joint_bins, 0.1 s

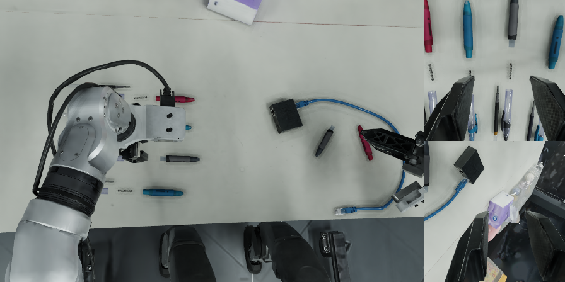R joints -68 -97 72 -18 -29 -33 -6, 274 -111 144, 43 74 -51, -3 58 81, 31. L joints -65 88 -65 4 -25 12 -73, 261 241 76, 0 -29 -96, -100 -5 1, 49. Camera 133 212 701, 21 -13 -97, 3 -99 14

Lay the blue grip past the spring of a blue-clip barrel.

128 128 128 128 128 128 128 95 128 128 128 127 128 128 128 148
